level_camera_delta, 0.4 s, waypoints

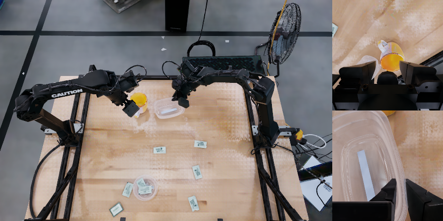R 40 985 523, -61 78 -14, -1 16 99, 8. L -174 857 430, 19 97 18, -69 0 72, 49. Camera 1039, 0 91 42, 100 0 0

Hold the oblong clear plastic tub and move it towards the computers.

R499506500500500500492 L500500500500500500501
